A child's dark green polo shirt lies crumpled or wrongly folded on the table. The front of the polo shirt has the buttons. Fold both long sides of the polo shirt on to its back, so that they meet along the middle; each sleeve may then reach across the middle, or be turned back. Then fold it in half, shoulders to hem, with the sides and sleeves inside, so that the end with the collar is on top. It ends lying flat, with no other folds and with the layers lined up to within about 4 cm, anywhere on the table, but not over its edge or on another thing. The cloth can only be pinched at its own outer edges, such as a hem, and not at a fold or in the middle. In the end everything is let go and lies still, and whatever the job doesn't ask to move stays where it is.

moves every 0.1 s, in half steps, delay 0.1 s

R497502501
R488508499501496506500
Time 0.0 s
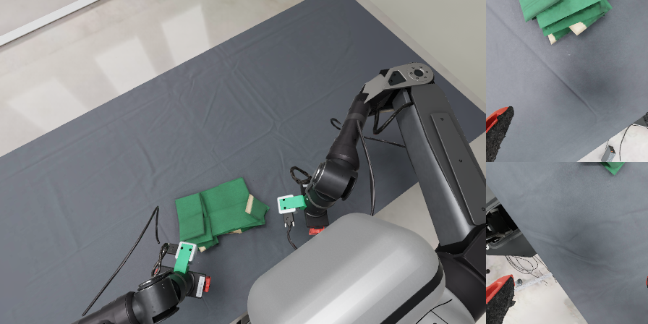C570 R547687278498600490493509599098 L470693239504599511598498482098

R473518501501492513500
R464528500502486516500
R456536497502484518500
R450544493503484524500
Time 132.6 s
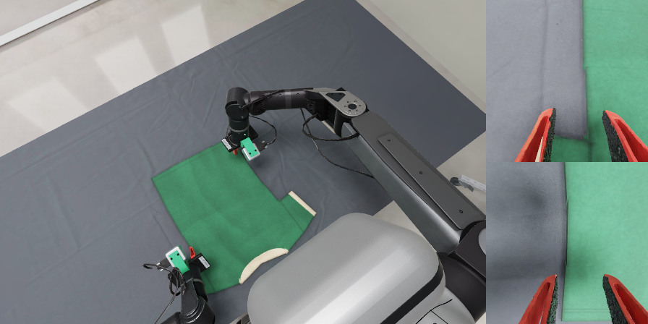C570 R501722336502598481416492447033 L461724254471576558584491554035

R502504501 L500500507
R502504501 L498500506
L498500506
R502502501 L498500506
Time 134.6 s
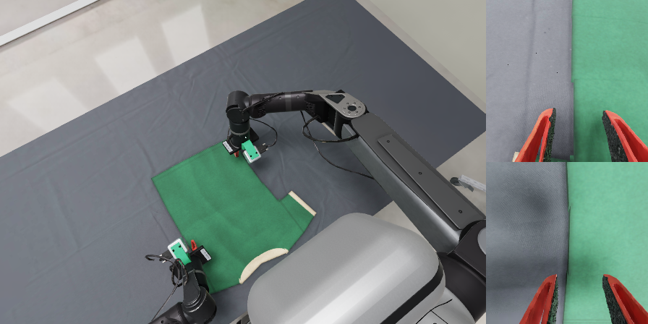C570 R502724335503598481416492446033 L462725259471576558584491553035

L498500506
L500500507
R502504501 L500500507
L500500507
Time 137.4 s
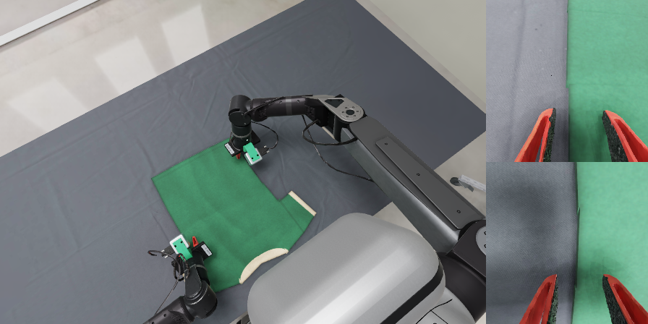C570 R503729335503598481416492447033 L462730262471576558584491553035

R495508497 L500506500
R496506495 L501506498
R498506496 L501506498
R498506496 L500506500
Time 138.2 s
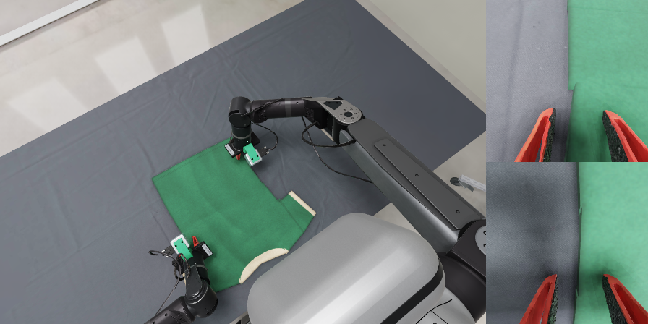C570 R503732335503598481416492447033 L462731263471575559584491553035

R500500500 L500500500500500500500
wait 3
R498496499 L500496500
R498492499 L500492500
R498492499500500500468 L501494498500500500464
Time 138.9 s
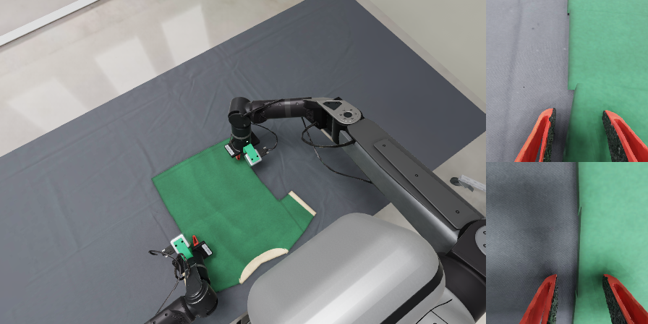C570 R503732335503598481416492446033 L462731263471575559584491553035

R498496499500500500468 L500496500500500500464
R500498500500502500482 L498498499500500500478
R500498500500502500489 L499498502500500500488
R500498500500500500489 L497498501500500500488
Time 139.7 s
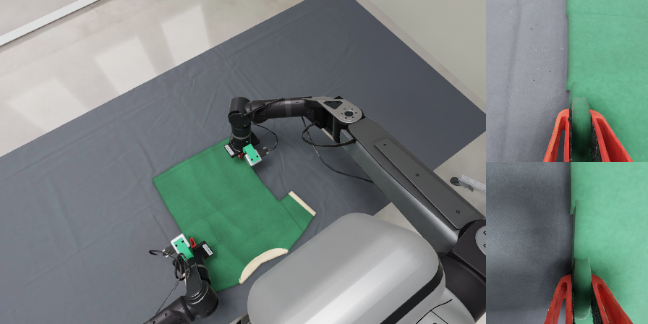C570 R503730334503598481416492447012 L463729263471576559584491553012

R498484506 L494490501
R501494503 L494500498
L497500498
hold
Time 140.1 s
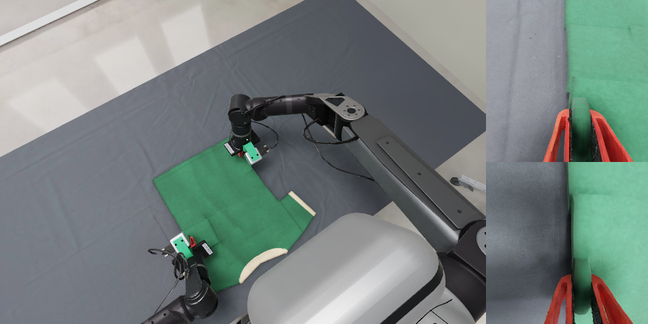C570 R503728335503598481416492447012 L463727263471575559585490553012

L497500498
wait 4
R512500496501504498490 L498500506500504500490
R523500494501508496490 L499500512501508503490
R532502495501510496490 L497498515499510504490
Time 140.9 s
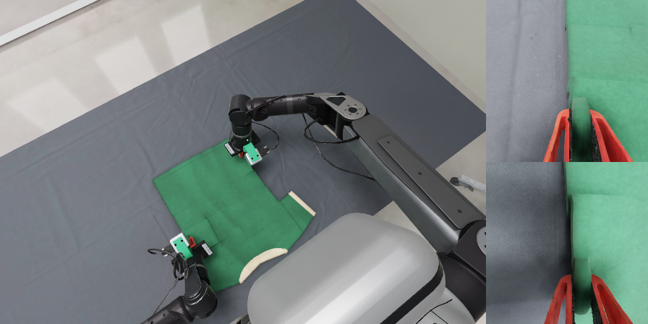C570 R504727333503598481414493449012 L463726264472575560586491550012

R534504499502510497490 L500500514499510502490
R536504497502510497490 L500500517501510503490
R536504497502510494490 L499500516501510503490
R534506496502510494490 L499500516499510502490
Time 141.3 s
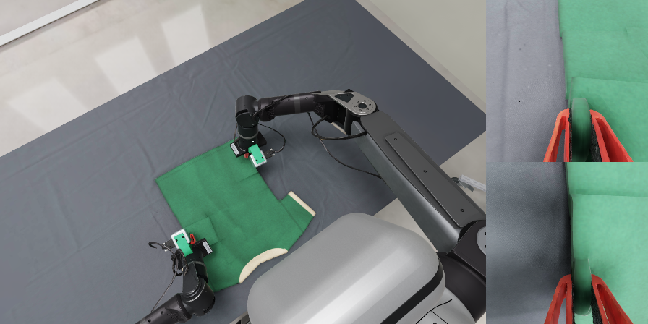C570 R510726333504598482410496456012 L463726266475575561590493544012

R533506494501510496490 L499500516501510503490
R534506492501510496490 L499500516499510504490
R538506494501510496490 L502502516498512503490
R535506495501510496490 L501498520501512503490
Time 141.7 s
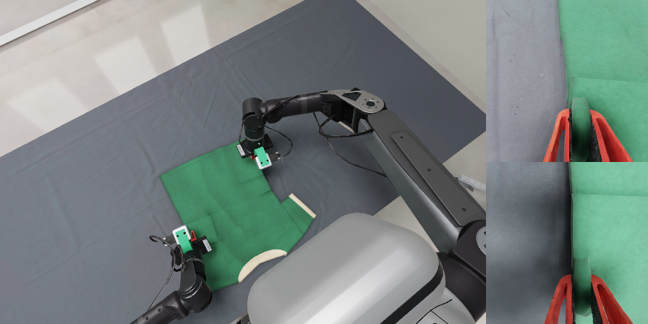C570 R515726331505598482407498463012 L463727269479575562593496537012

R535506495502510494490 L501498520501510503490
R536506493502510494490 L502500518501510503490
R531504494501508496490 L502500516499510502490
R531504494501510496490 L504500515499510502490
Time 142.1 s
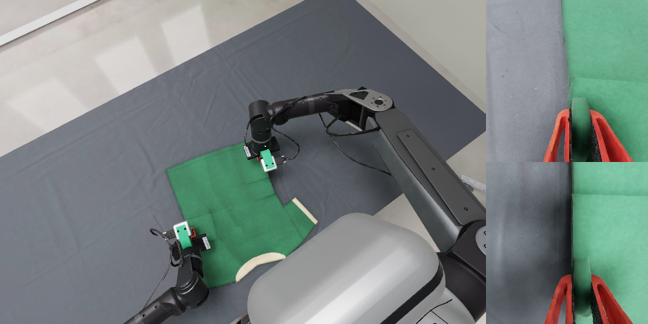C570 R520726330507598482405501469012 L463726271481575563595498531012

R530504491502512497490 L504498519501510503490
R533506491502510497490 L507500522501512503490
R536506490502510494490 L509500523501512503490
R536506490502512494490 L510500521500512500490
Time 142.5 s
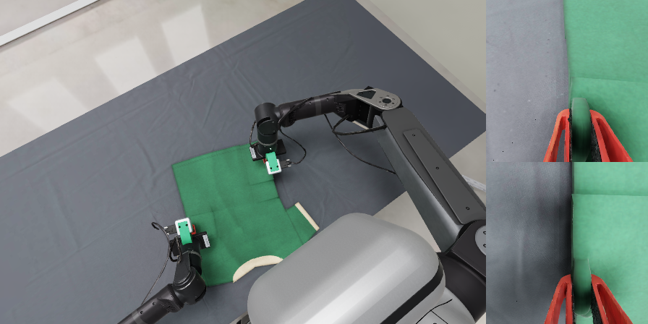C570 R525726328508598482403504477011 L463727274484575564597500524012

R532504488501510496490 L510498521500512500490
R524504492499506497490 L506498516501508503490
R526504493501508496490 L508498517501508503490
R527504489502512494490 L511500519499512502490
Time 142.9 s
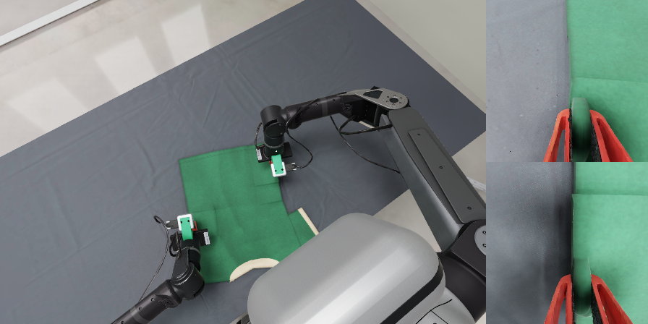C570 R531726326510598482401507485011 L464727276488576564599502516012

R529506486502512494490 L512500522501514503490
R532506485501510496490 L510498524501514503490
R532504485501510496490 L512500522499512502490
R529504489501512496490 L510498521502510501490
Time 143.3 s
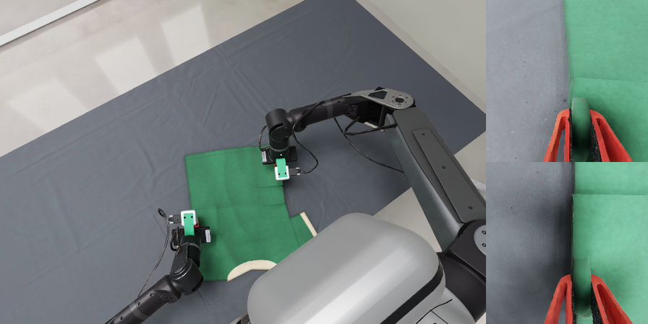C570 R536726323511598482401511494011 L465727280492576564600504507012

R528504487501512496490 L512498522502512501490
R528504483502512494490 L513498521501514503490
R530504481502512494490 L513498523501514503490
R528504480501512496490 L515498524501514503490
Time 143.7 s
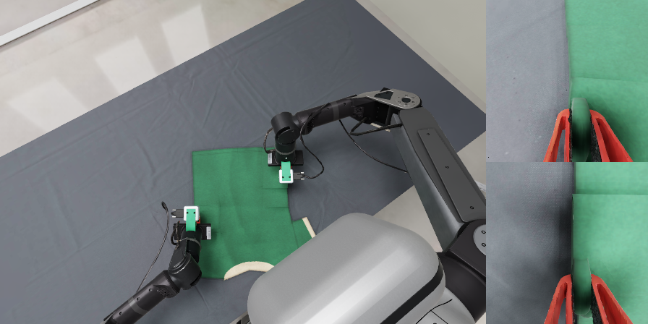C570 R540726320513597482401514502011 L467727282496576565600506499012

R528504483499512494490 L513498523501514503490
R523504487501508496490 L511498519501510503490
R520504485501510496490 L513498521501510503490
R521504480498512496490 L516498523501514503490
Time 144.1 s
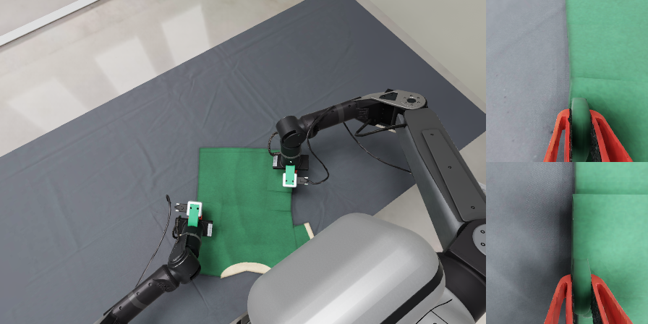C570 R545726317514597481402517511011 L468727285499576565599509491012

R525504478496512495490 L518498524503516502490
R527504477496512495490 L518498524503514502490
R526502476498512496490 L518498524502514504490
R521502480498510496490 L514496522503510502490
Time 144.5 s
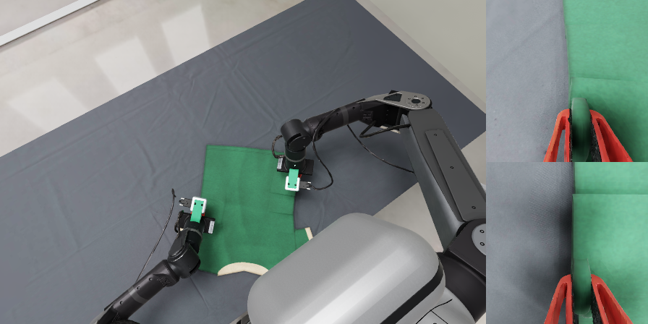C570 R549726314515597479404519519011 L470727289503576565598512481012

R521502480498510496490 L517496521503510502490
R522502478498512496490 L519498522502514504490
R524502475496512495490 L521496526503514502490
R526502476496514495490 L520494528503514502490
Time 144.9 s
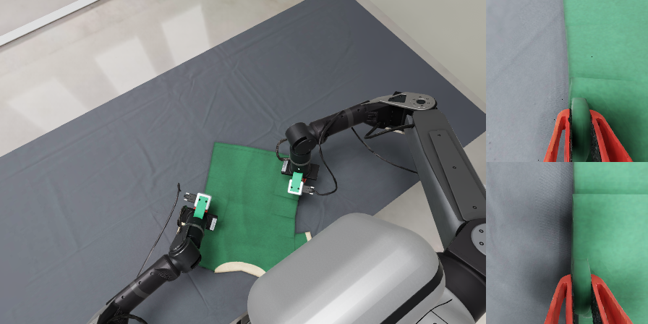C570 R552725310516596477406522527011 L473726292507575566595515473012

R525502474496514495490 L521496526502514504490
R522502478497510498490 L519496522503510502490
R519502479497510498490 L520496523503512502490
R520502477496512495490 L522498525502514504490
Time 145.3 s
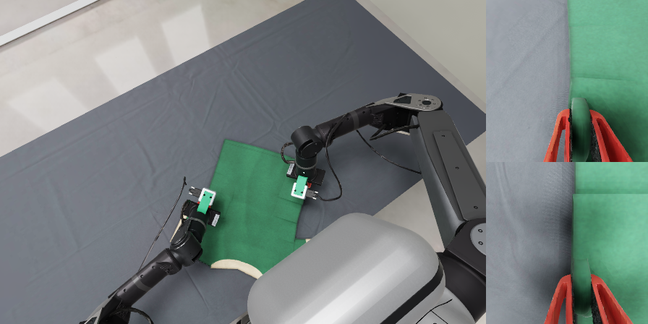C570 R556725306517595474410525535011 L475726296510574566592518466012

R522502474496512495490 L524496528503514502490
R522502474496514495490 L527494528503516502490
R522502474496514495490 L525494527502514504490
R518502481497510498490 L519494522502510501490
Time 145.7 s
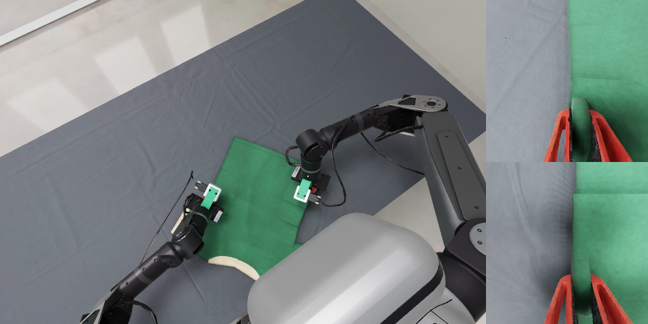C570 R560725302518594471414529543011 L479726300515574566588521457012

R517502478497510498490 L522494522503512502490
R518500476498514496490 L523496523502514504490
R521500473496514495490 L528496526503516502490
R521500473495514497490 L531494528503516502490
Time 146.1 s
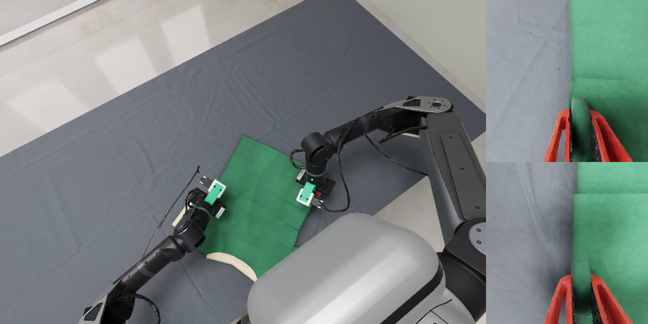C570 R564724298517593468420532551011 L482725304519574565582524448012

R521502473495514497490 L528494526502514504490
R521502473498514496490 L531494526503514502490
R521502473498516496490 L534494525505516503490
R518500473495514497490 L532496524505516503490
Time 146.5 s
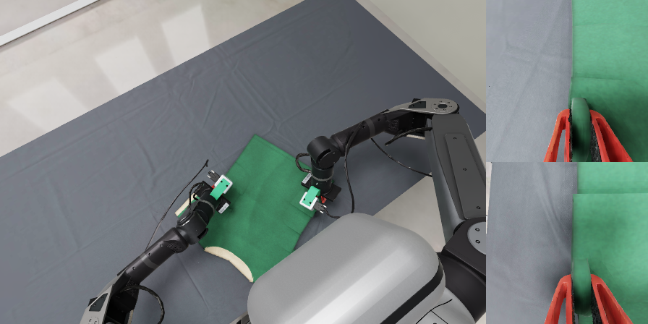C570 R568724293516592465427535559011 L487725308523573564576528441012

R518502476498514496490 L533496522503516502490
R516502480498514496490 L530496523503514502490
R513502477497512498490 L530496523503514502490
R511502476498512499490 L533496522506514502490
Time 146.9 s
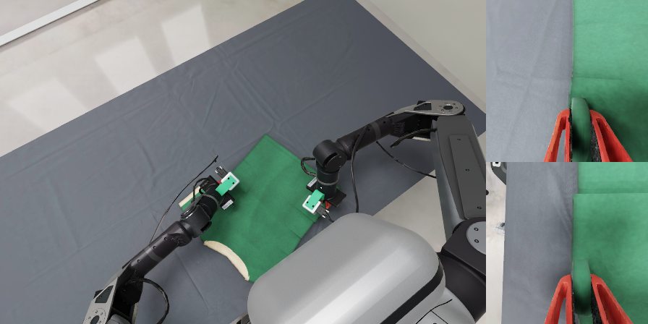C570 R570723289516591462433538564011 L491725311527573563569530435012

R512502475497512501490 L534494521506512502490
R511502476497512501490 L535496519506512502490
R512502479498512499490 L537498520504512501490
R510502478498512499490 L535498519504512501490
